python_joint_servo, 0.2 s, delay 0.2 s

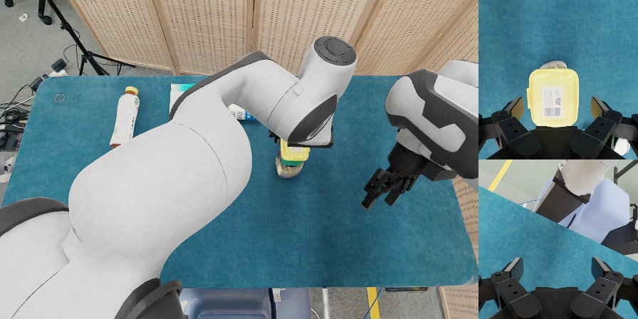R joints -11 14 -1 -114 6 89 94, 410 -308 207, -61 22 -76, -29 83 48, 85. L joints -21 28 -14 -96 8 122 95, 562 -115 193, -1 1 -100, -5 100 1, 85. Camera 234 5 876, 36 3 -93, 8 -100 0
right.servo_j([-0.193, 0.253, -0.014, -1.996, 0.101, 1.547, 1.647])
right.gripper.move(0.085)
left.servo_j([-0.365, 0.492, -0.249, -1.672, 0.135, 2.134, 1.651])
left.gripper.move(0.085)

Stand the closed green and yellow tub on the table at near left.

left.servo_j([-0.378, 0.572, -0.237, -1.673, 0.161, 2.219, 1.621])
